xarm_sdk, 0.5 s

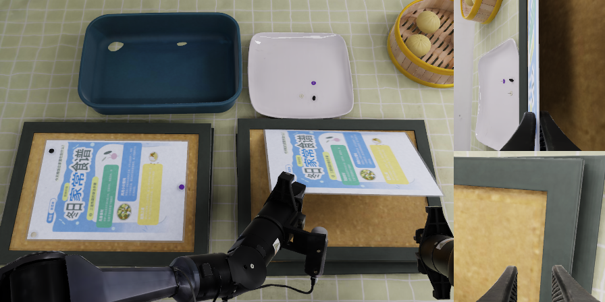R 181 -349 91, 34 -9 -94, -94 -7 -34, 21. L 262 -126 138, 72 -48 -49, -55 2 -83, 1. Camera 3 -7 866, 41 1 -91, 2 -100 0
right.set_servo_cartesian([180.5, -349.2, 90.7, -160.2, -6.3, -88.0])
right.set_gripper_position(178)
left.set_servo_cartesian([261.6, -125.9, 138.0, -120.6, -14.6, -115.2])
left.set_gripper_position(11)

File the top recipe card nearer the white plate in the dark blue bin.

right.set_servo_cartesian([180.1, -349.5, 90.3, -160.3, -6.3, -88.0])
right.set_gripper_position(175)
left.set_servo_cartesian([261.8, -124.1, 140.0, -120.3, -15.1, -115.3])
left.set_gripper_position(0)
